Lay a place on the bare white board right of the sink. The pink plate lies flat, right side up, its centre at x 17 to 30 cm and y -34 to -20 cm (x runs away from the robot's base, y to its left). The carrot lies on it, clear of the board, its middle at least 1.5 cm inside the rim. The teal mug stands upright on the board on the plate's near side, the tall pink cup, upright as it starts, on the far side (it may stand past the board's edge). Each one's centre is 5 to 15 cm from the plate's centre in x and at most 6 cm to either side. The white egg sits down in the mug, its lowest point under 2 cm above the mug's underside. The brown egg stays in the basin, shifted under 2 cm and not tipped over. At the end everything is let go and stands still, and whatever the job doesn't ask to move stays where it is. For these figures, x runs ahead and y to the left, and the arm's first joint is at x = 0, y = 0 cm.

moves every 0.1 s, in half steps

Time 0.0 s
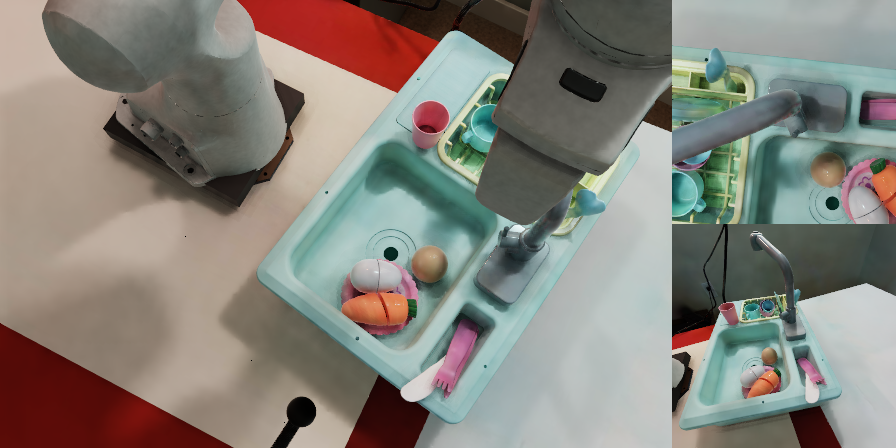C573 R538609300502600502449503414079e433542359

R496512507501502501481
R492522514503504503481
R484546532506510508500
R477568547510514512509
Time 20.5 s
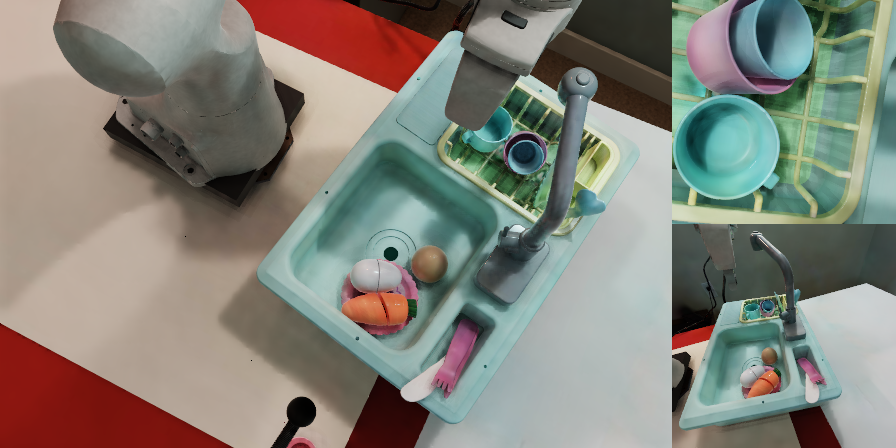C573 R538658332486598482455478413067e451536356

R517502516495502490500
R515502514496500493500
R509504511
R504504507
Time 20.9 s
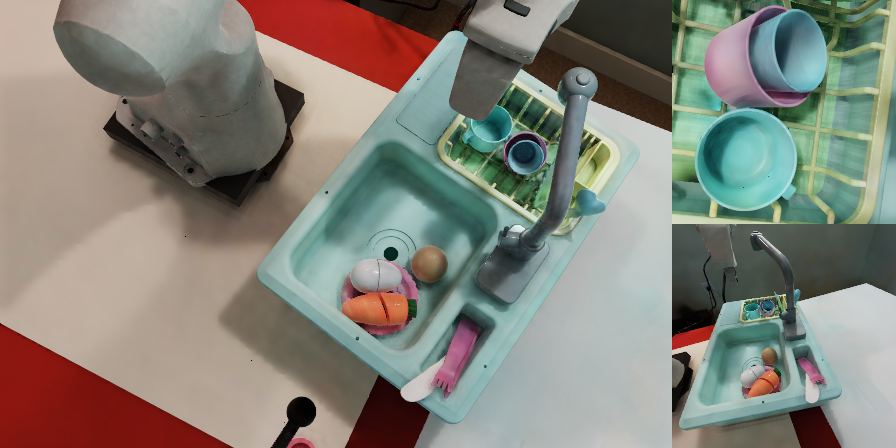C573 R539657334489598481454478414067e451536356

R503504503
R501504501
R501504501
R501504501
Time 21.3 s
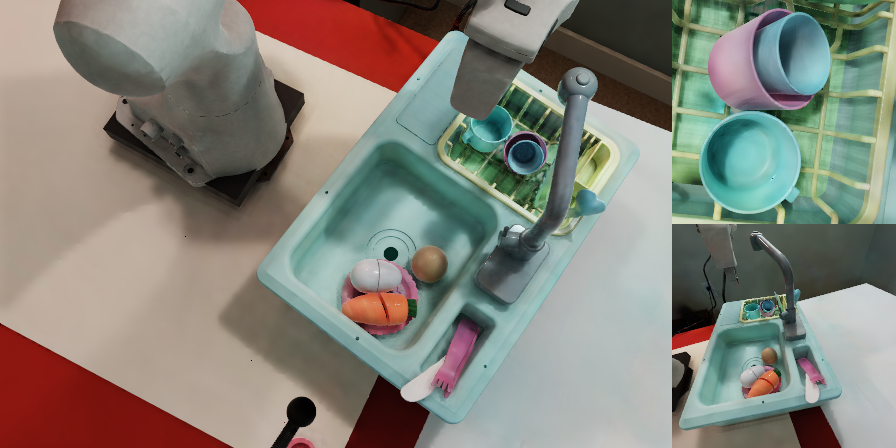C573 R540658334489598481454478414067e452536356

hold
hold
hold
hold
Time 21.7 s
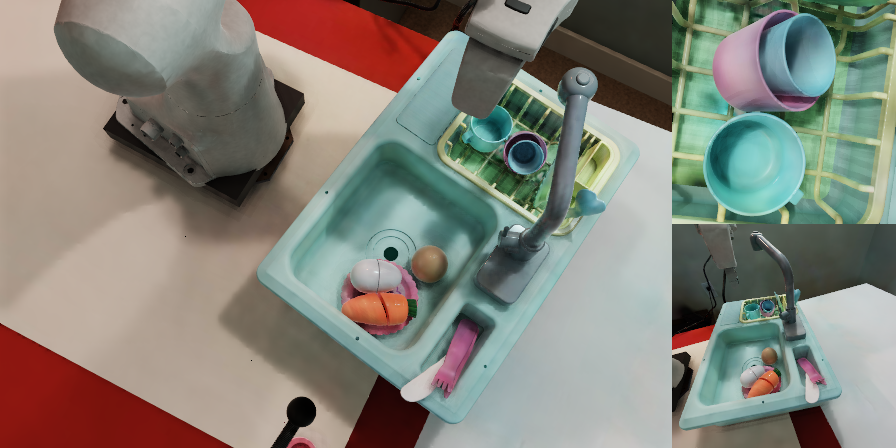C573 R540658335490597480454478414067e452535356

R497500497
R497500497
R497500497
hold
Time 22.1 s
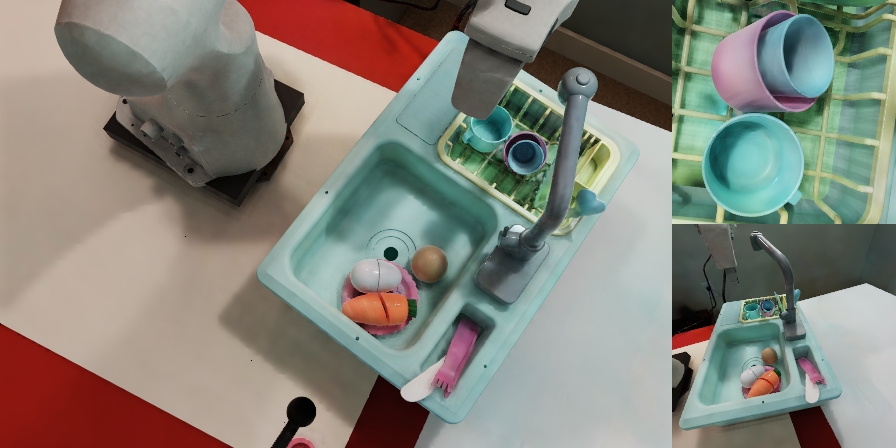C573 R540658335490598480454478414067e452535356

hold
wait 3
R503508494498500496500
R505518489496500493500
R511546477494502489500
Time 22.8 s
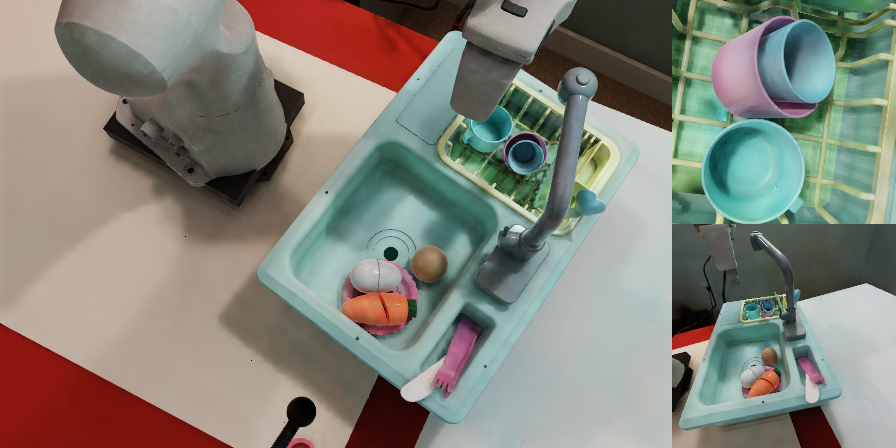C573 R540659334493598479454478414067e454535355

R516568468493502487500
R520584475497502494500
R521586487504500504500
R525578499509500508500
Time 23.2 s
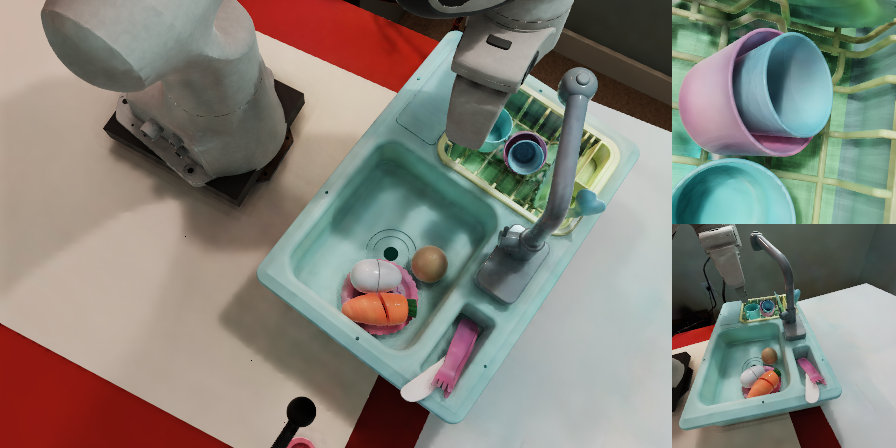C573 R541669330497597475454477414067e465534353

R527556503512500508500
R530546506510502507500
R526538505507502504500
R523534505506502503500
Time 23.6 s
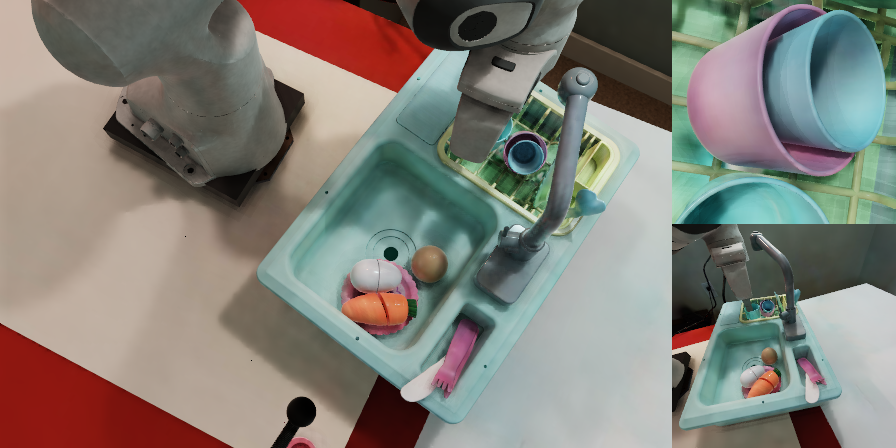C573 R543675330495597478456478413067e477534347

R519528504506504503500
R517524502504504501500
R517522499
R514520500
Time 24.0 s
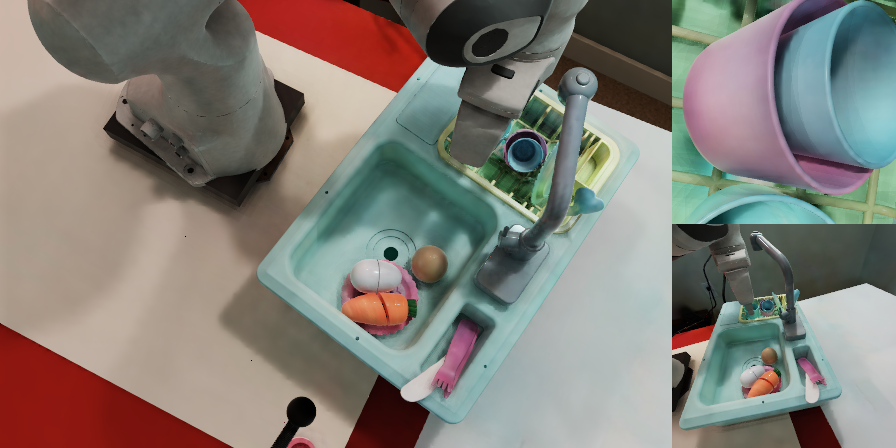C573 R543678331495598478456478413067e482534342

R514518500
R513518501
R511516502
R511514502
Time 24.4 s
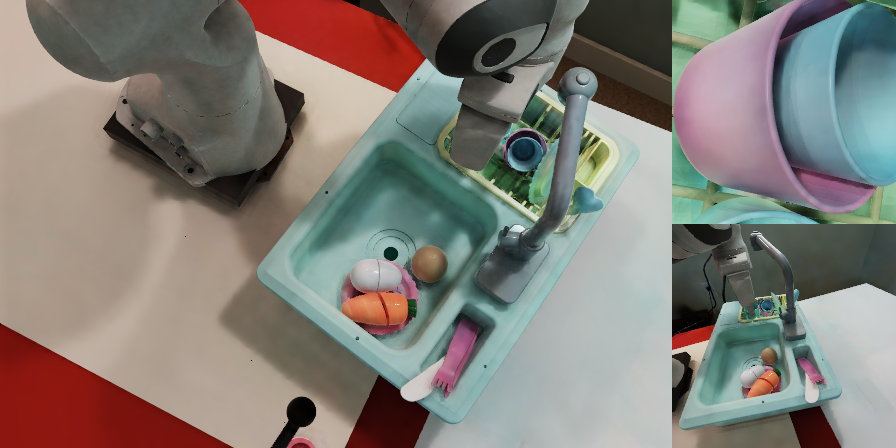C573 R544680330495598478456478413067e484535340

R511512502
R510512501
R511508500
R511506497
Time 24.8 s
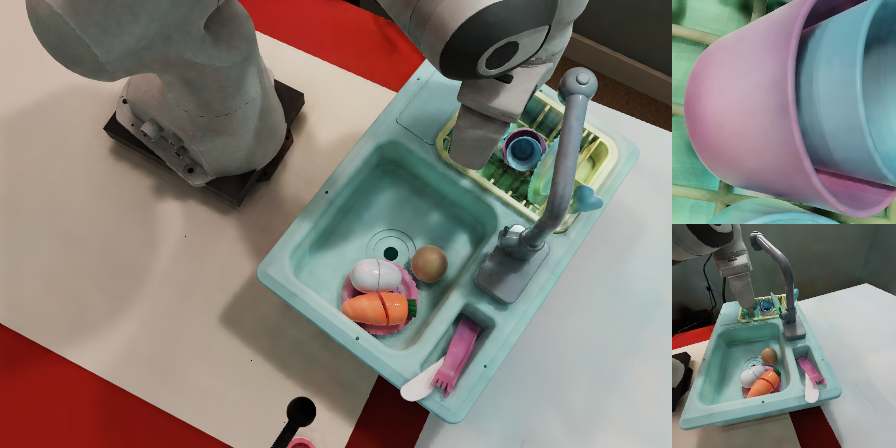C573 R544681331495598479456479413067e486535338

R511504497
R511504497
R510504498
R507504498
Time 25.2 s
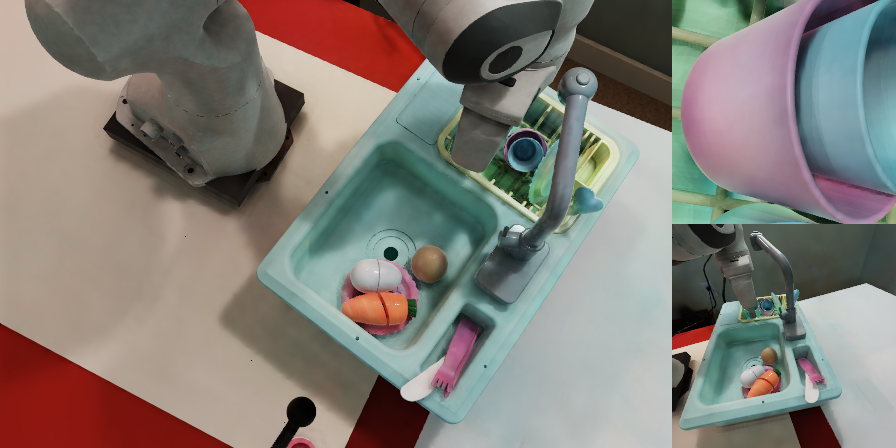C573 R545681331494598480455480413067e487536337

R506502500
hold
hold
hold
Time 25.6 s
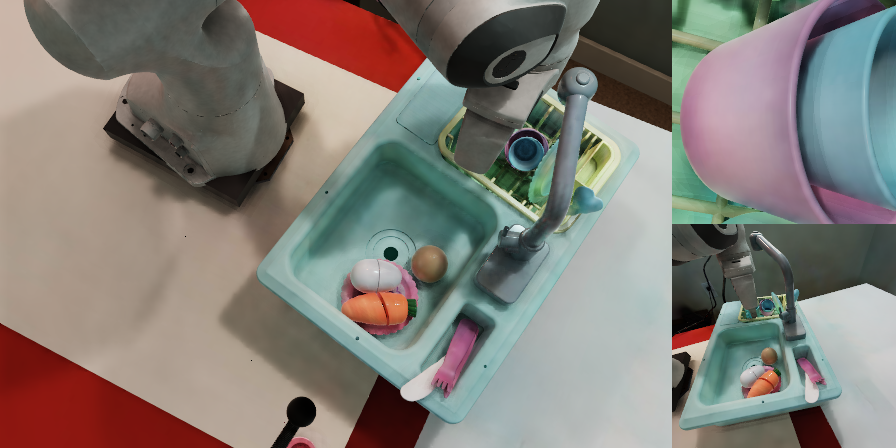C573 R545682331494598481454480413067e488536336

hold
R499498499499500501495
R499498499499500501495
R499498499499500501495
R497498497499500501495
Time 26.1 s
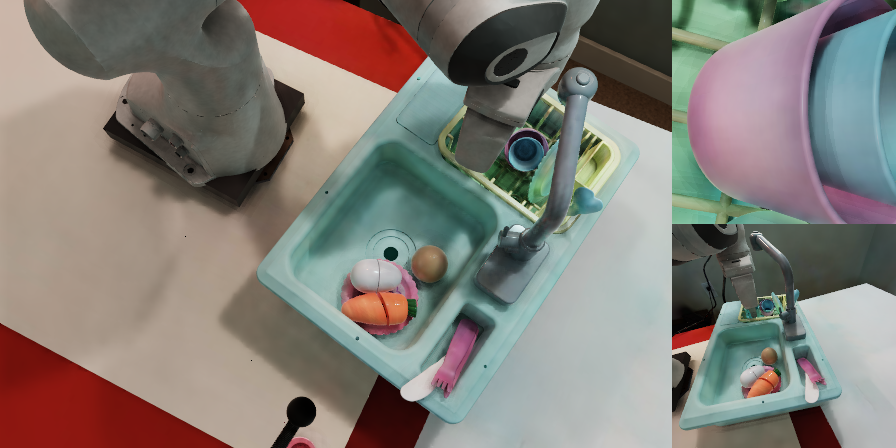C573 R545682331494598480455480413058e488536336

R497498497499500501495
R499498499499500501495
R499498499499500501495
R499498499500500500495
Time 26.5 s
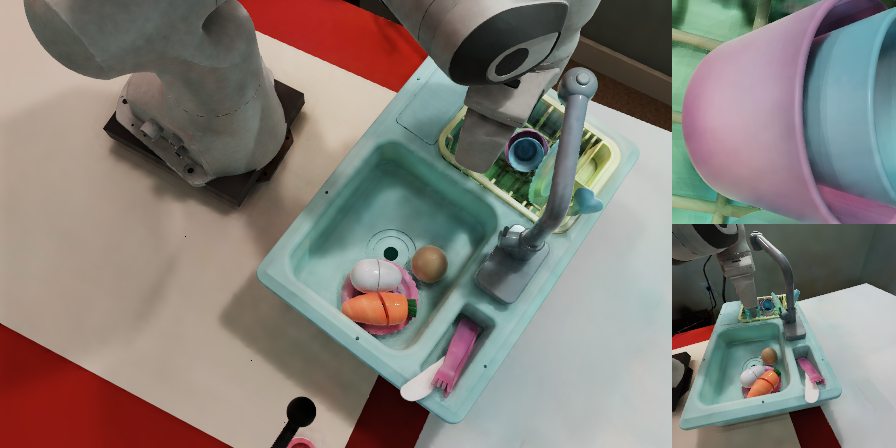C573 R545682331493598480455479413050e488536336

R500498500500500500495
R500498500500500500508
hold
hold
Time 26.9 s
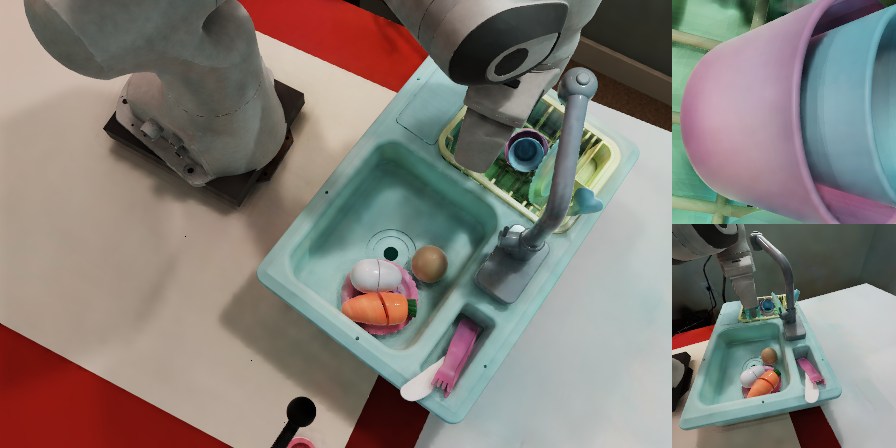C573 R545682331493598480454479414050e488536336

hold
hold
hold
hold
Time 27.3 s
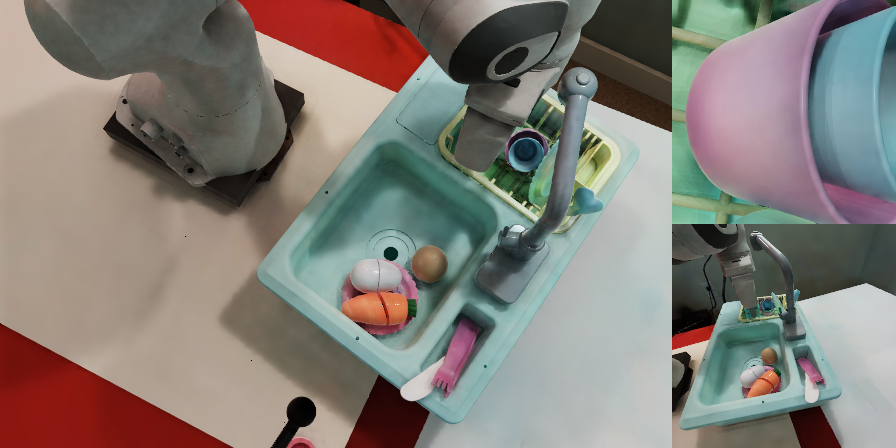C573 R545682331493598480454479413050e488536336

R499496499
R499492499
R499490499
R496486499
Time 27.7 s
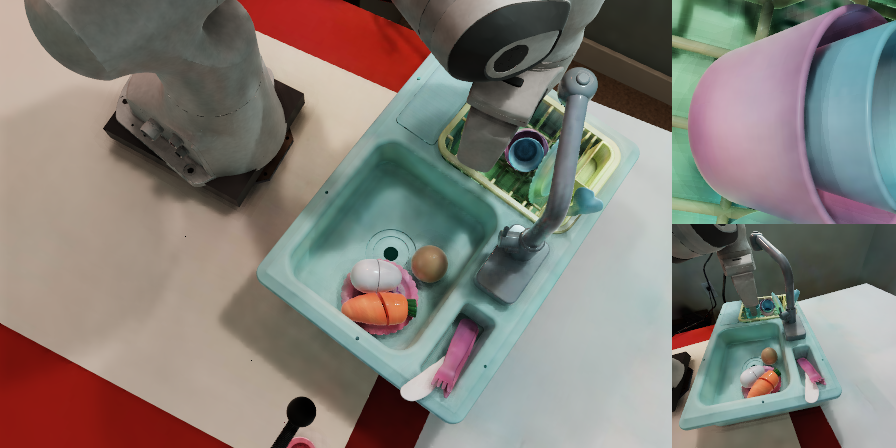C573 R546681331493598481455480413050e487536337

R494482500
R492476500
R490466502
R489456500
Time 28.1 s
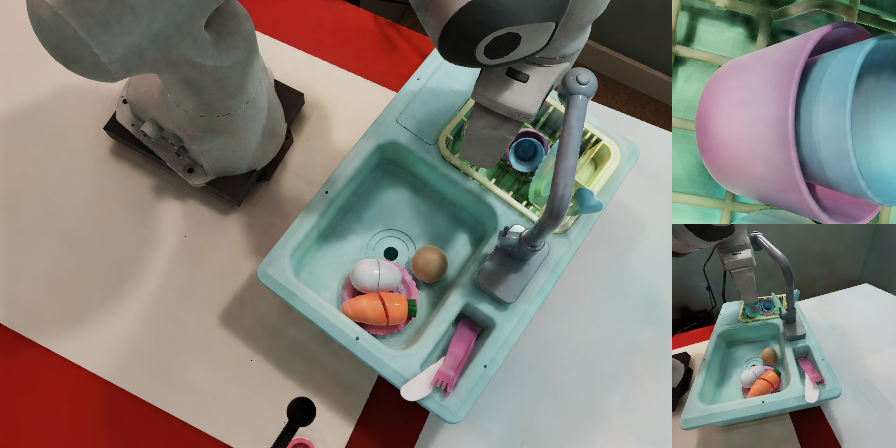C573 R546678331493598482454480413050e484535341

R482448499496502499500
R474444495494504500500
R453436489492516506500
R436432484490524510500
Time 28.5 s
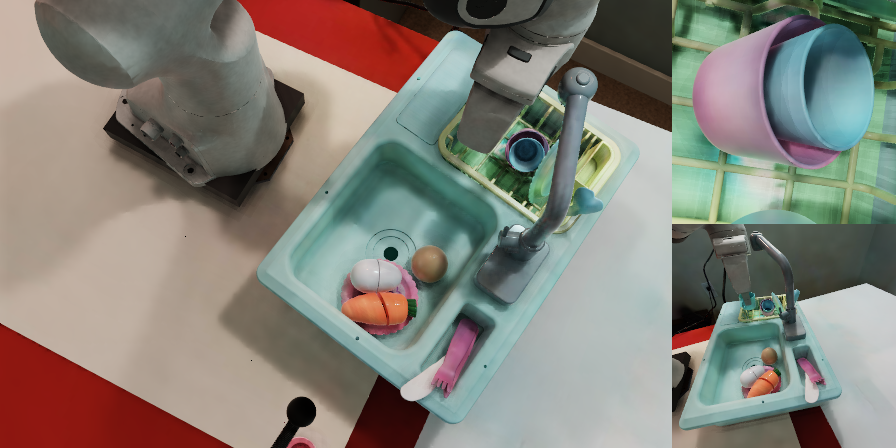C573 R543670332488598481451478416048e471534351

R417428474490536513500
R407426468490542513495
R404434456490544513495
R405440452492546512495
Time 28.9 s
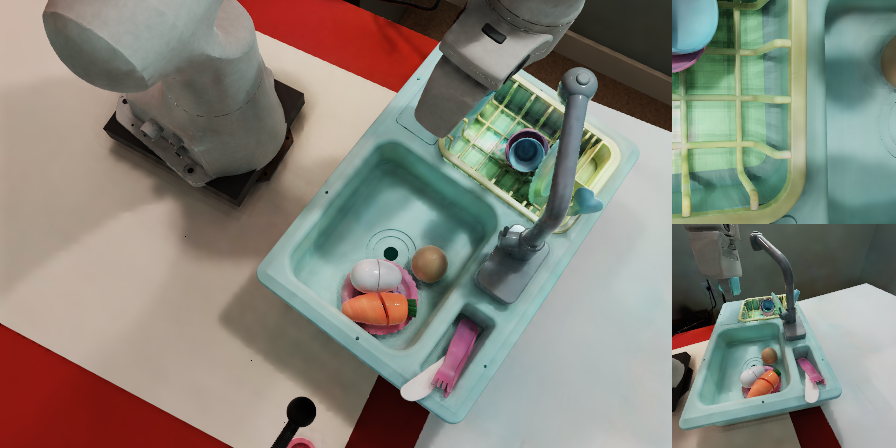C573 R531660328475595482438471427044e454536359

R425458457493538507495
R429466453495540506495
R429470444496542507495
R437476444496540507508
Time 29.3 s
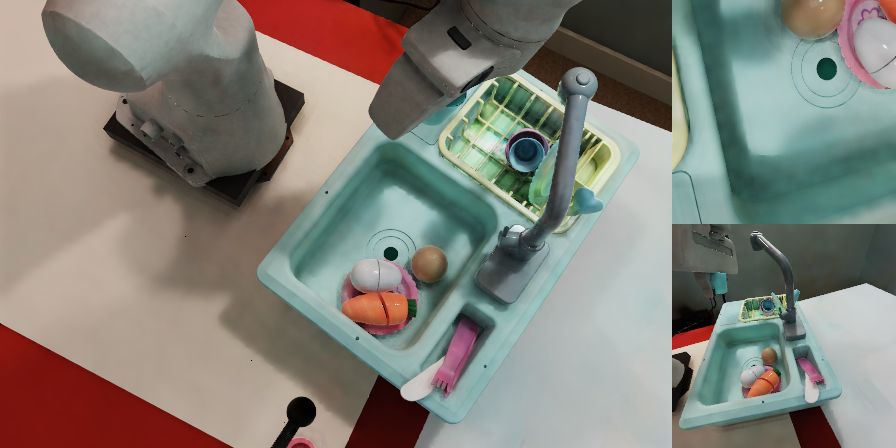C573 R521654323468594487429467438044e444539364

R436480434496542507500
R435482426496544507500
R438486428496542507500
R435488420496542507500
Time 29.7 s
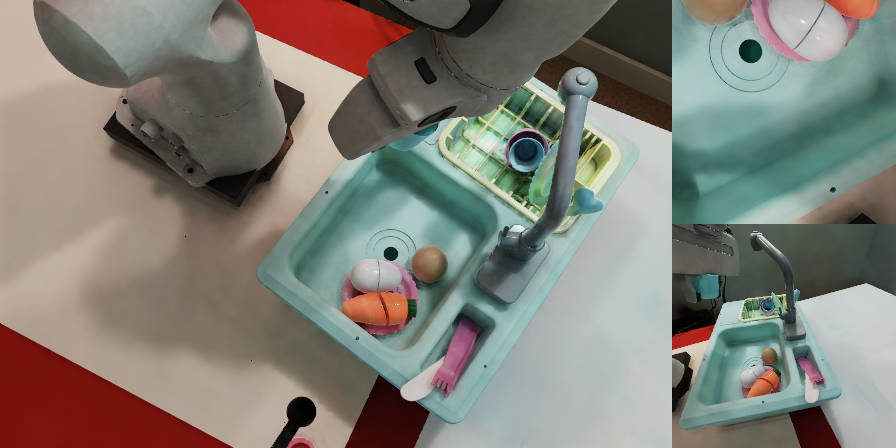C573 R514651315464593496419466452044e443541367

R431492416497542506500
R432494417497540506500
R428500416497542506500
R424504417499542504500
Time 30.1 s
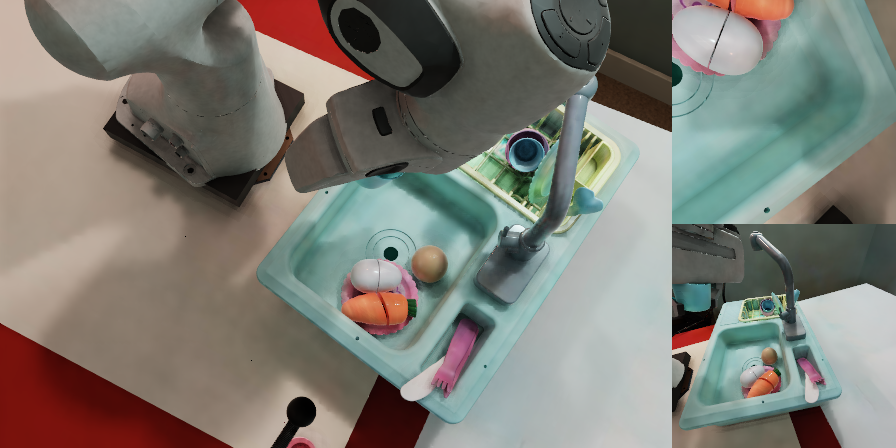C573 R506650305463593504412466467044e445541370

R424508420499540504500
R420514422497540503500
R418522423497540503500
R421528426497538500500
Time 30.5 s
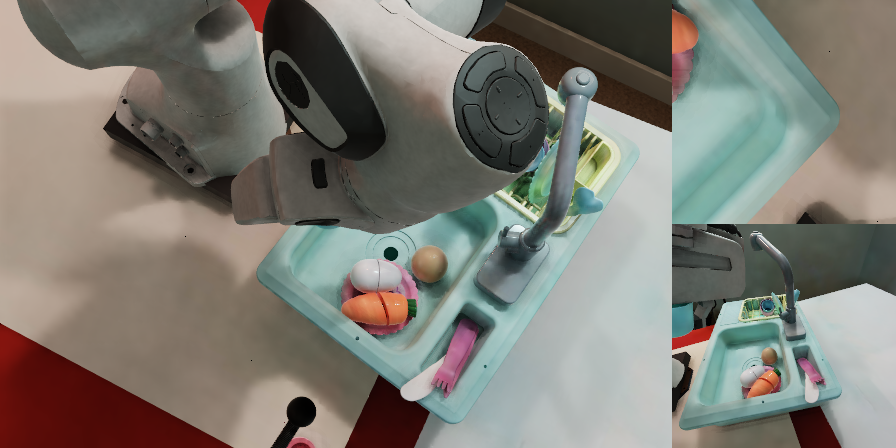C573 R497650297464593511407466483044e449541371

R420538427496538499500
R417546430496538499500
R417550433493538499500
R416556438493538499500
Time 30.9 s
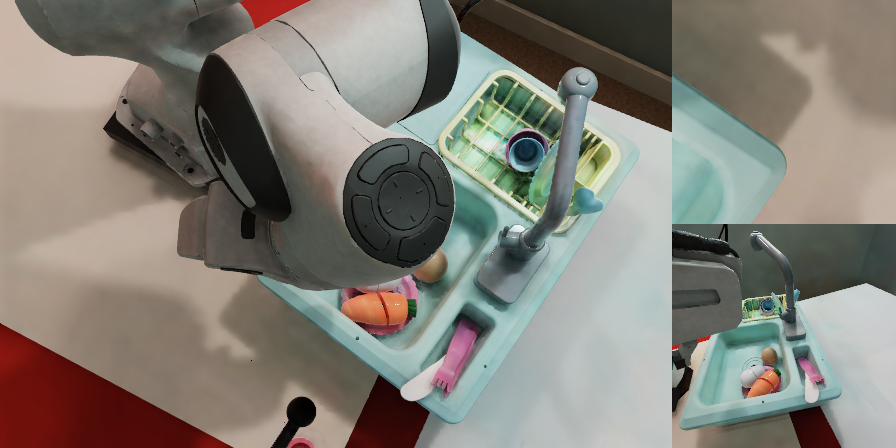C573 R485654287471594516405470502044e456538367

R416562440493538499500
R416566443493540499500
R434556457493530502500
R436560460494530503500
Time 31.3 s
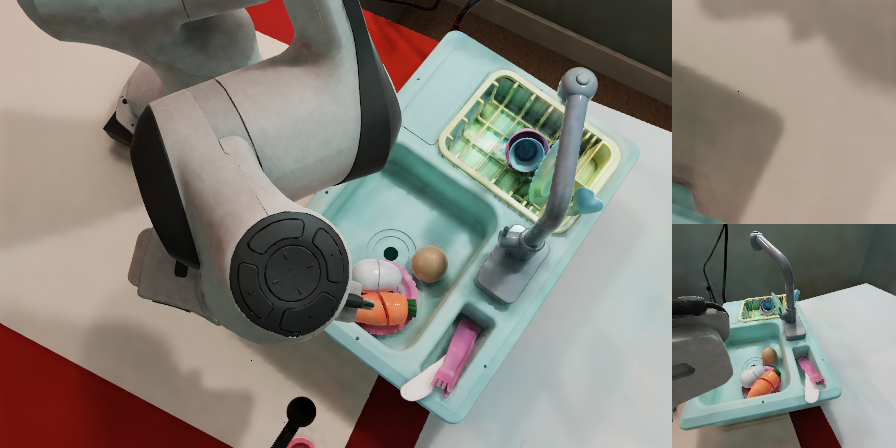C573 R475661280476595518405473518044e461535358

R435566458493530502500
R429572453493534502500
R436564460494530503500
R436570460494530503500
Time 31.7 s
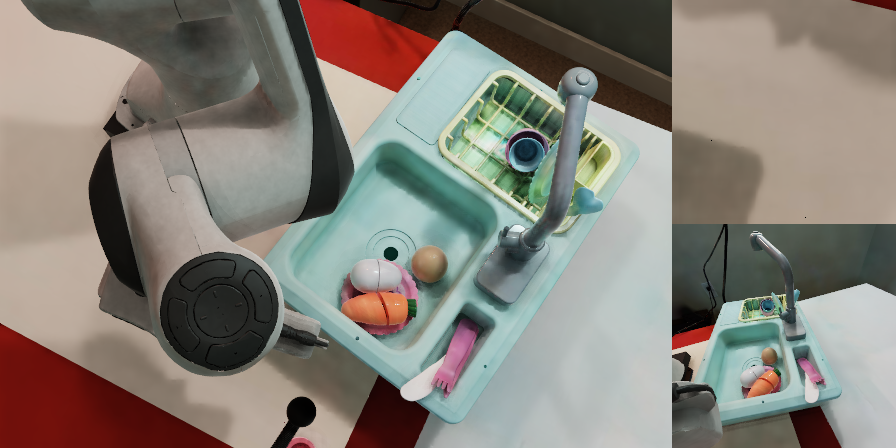C573 R467668276480596518408475531044e463533347

R438574458494530503500
R433582454493532502500
R442574462496528502500
R441580464497528503500
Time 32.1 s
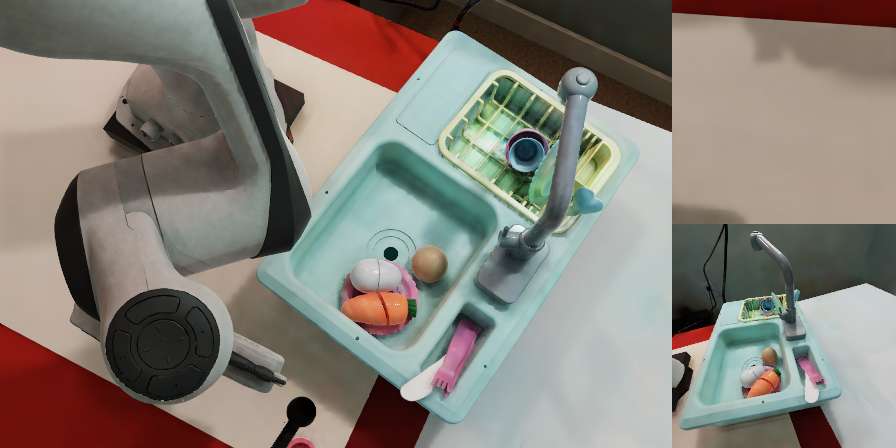C573 R460676272483597518413477543044e464533333

R441586461494528503500
R438592461494528503500
R448582468496524502500
R452580472497522503500
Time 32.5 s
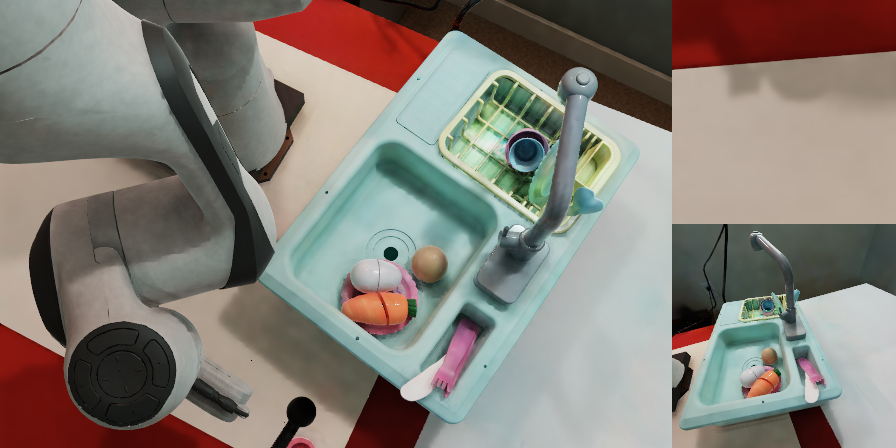C573 R453684267485597517418478553044e462536318

R460574476496520502500
R464570477496518502500
R467564483496516502500
R473558485497512500500
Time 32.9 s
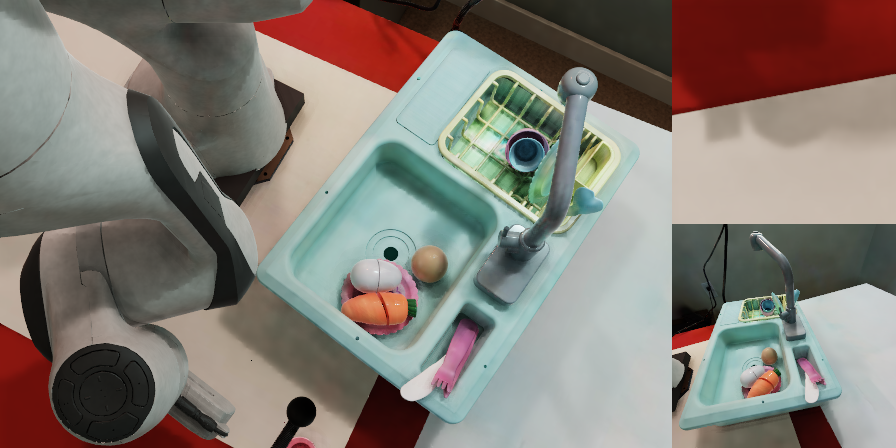C573 R449690265486598517422479559044e461540308

R476550488497510500500
R480546489497510500500
R483540492496510502500
R486540495499508501500
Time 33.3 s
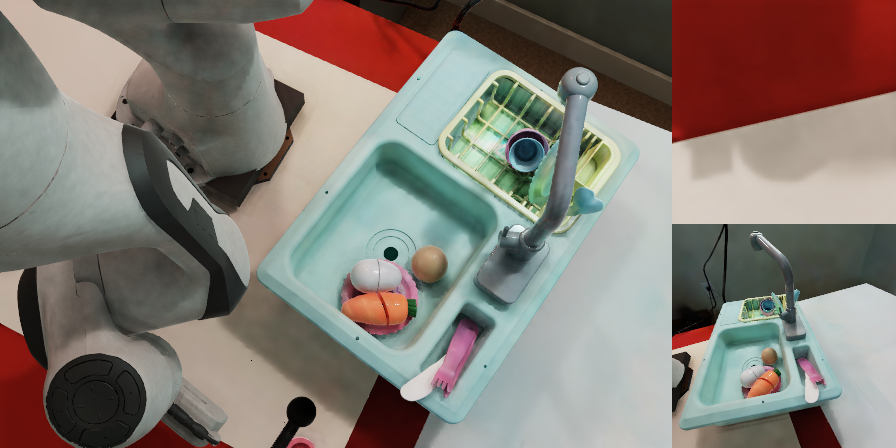C573 R447695264487598517424479561044e461543302

R490540496499506501500
R491534497
R494532497
R494528497
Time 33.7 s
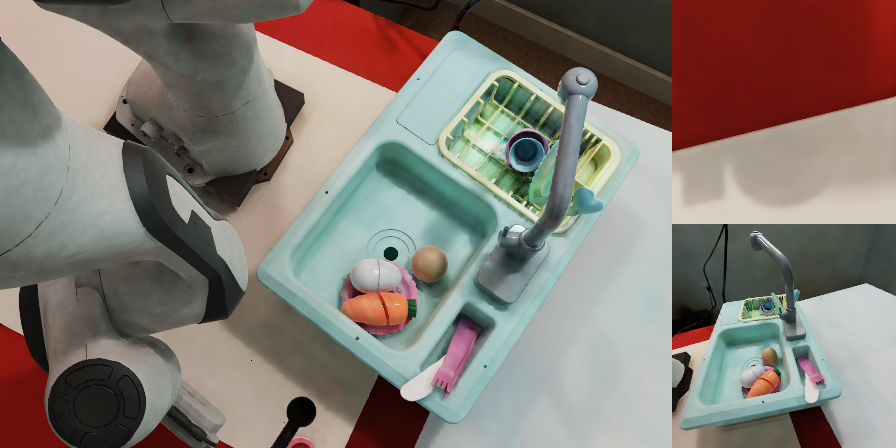C573 R446697264487598517424479562044e461544299

R494524497
R494522497
R496520499
R496520499
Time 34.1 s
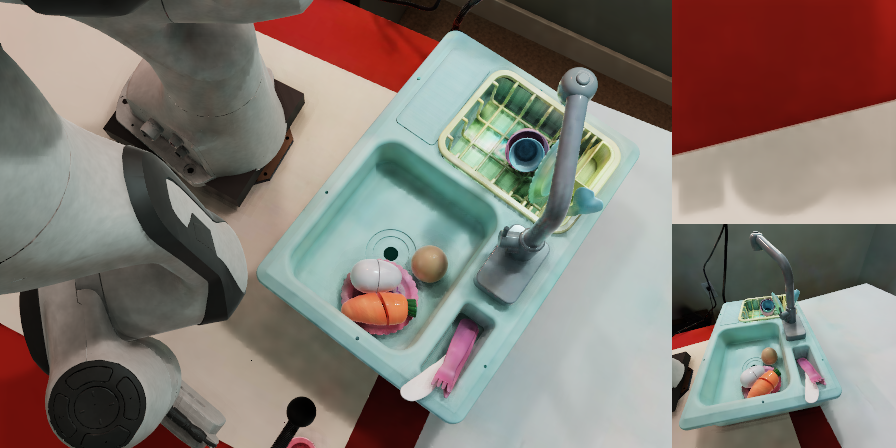C573 R446698263487598517424479562044e460545298

R496520499
R496518499
R497514500
R497508500
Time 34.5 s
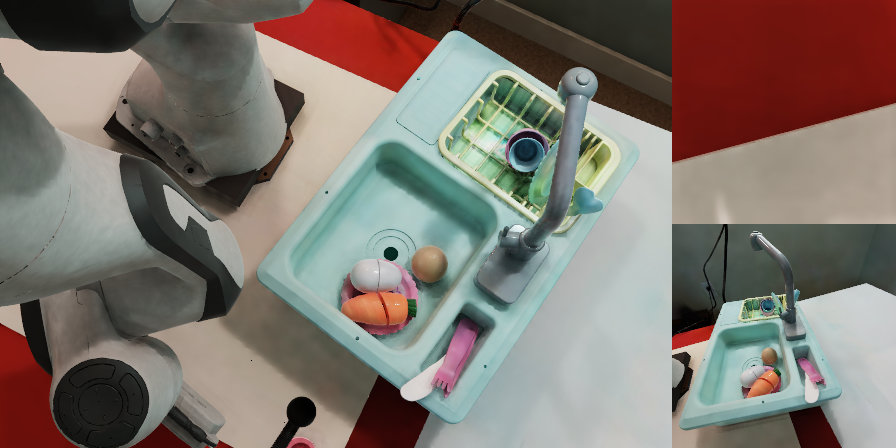C573 R446700263487598517425479563044e460547296

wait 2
R499496499
R500496500
R500496500
R500496500
R500496500
R501496501
R501496501
R501496501
R501496501
R501496501
R501496501
R501496501
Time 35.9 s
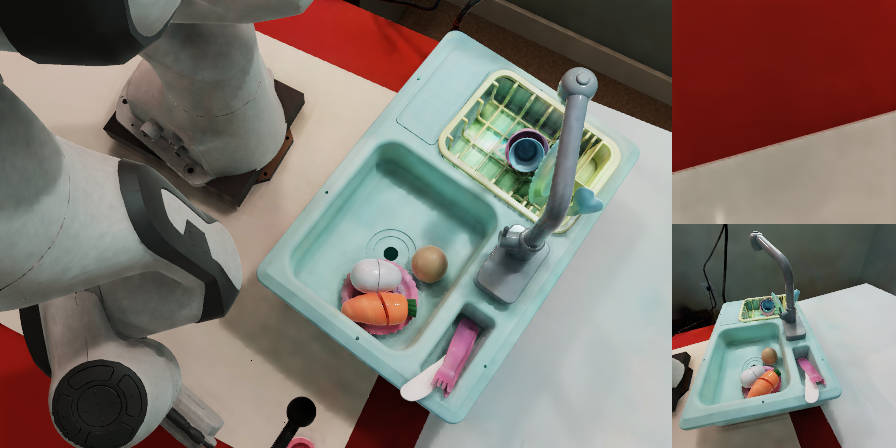C573 R445700263487598517426479564044e460547295

R501496501
R502498504
R502498504
R502500504
hold
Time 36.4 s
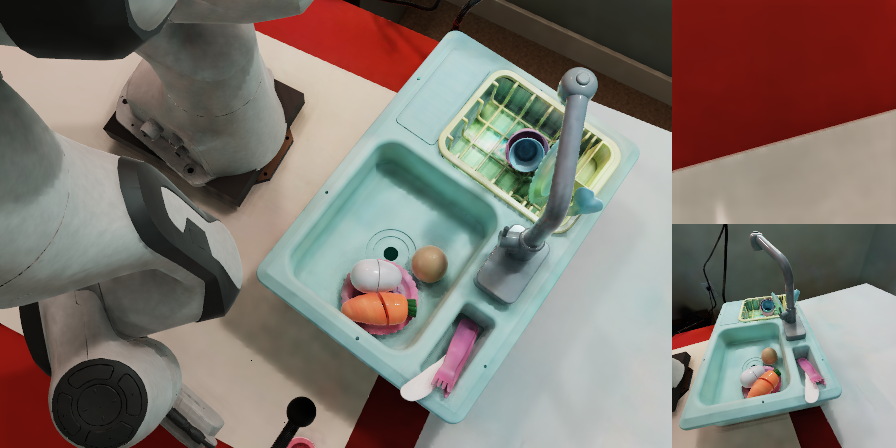C573 R446700263487598516426479564044e460547295

hold
hold
R499500501500500500526
R499500501500500500526
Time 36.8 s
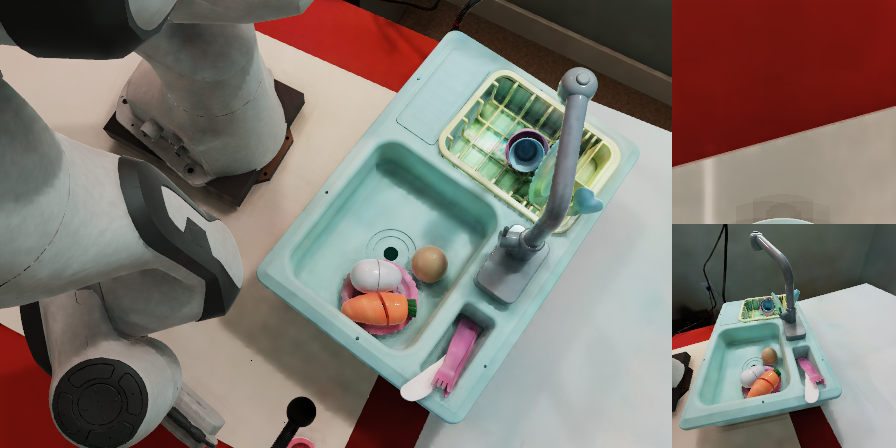C573 R446700263487598516426479563061e460547295

R499500501500500500518
hold
hold
hold
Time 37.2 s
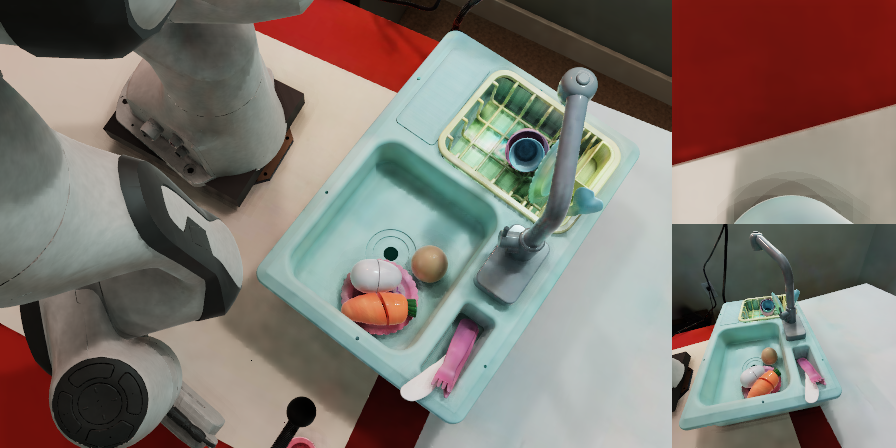C573 R446700263487598516426479563070e460547296

R499488499
R499476499
R499460501501496499500
R502446504501494499500
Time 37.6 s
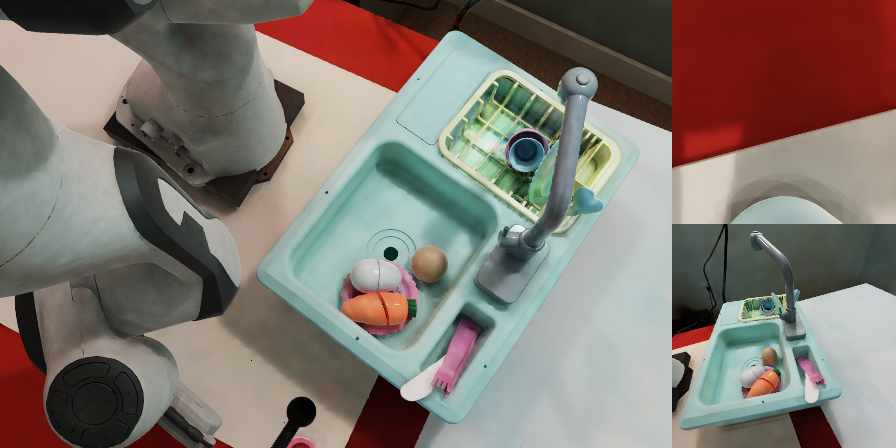C573 R445698263487598516424480562070e460545299

R507438513505482494500
R513432521510472490500
R519432529514462488500
R521434533515458487500
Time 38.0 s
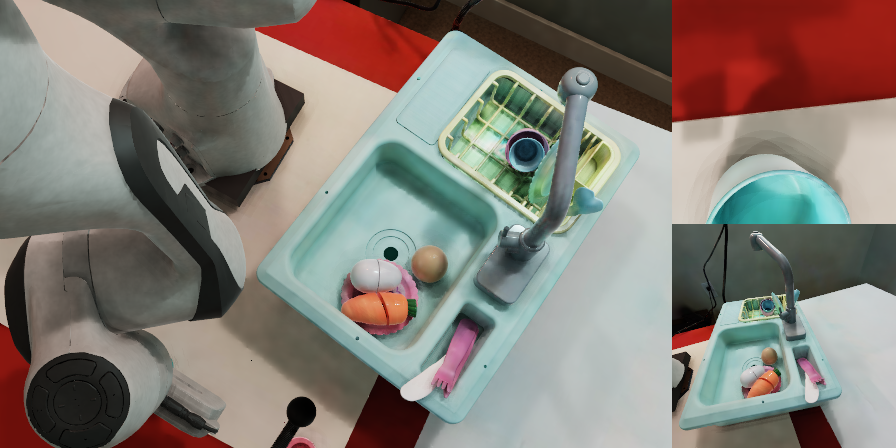C573 R446689265488597519415480549070e460539309

R522442532512464487500
R521452530511472488500
R518468522507482493500
R512482514504492496500
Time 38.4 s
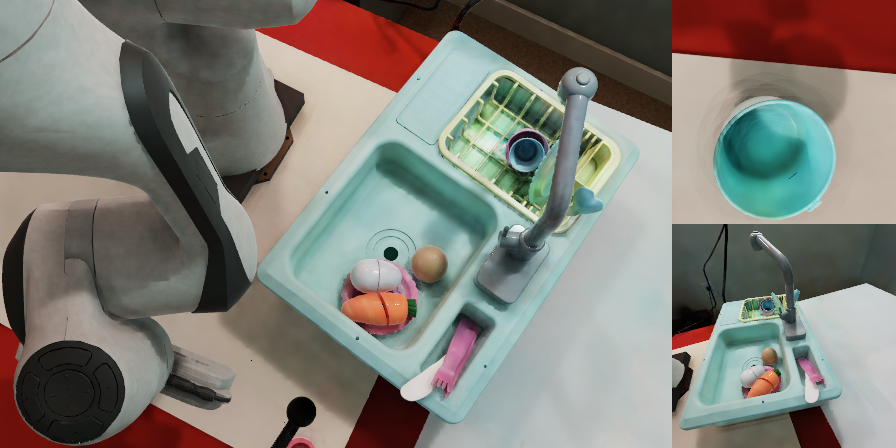C573 R448683269489597522408482535070e461536319

R509492508
R507498504
R506500503
R506500503
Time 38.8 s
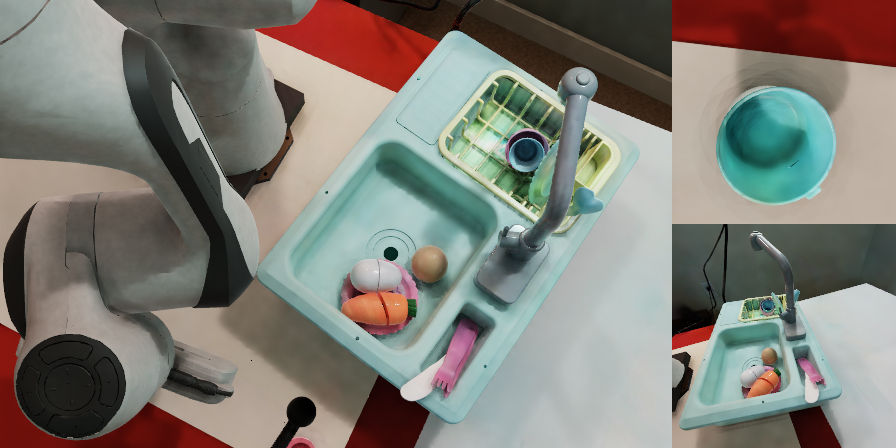C573 R449682269490597522408482534070e462535321

R504498501
hold
hold
hold
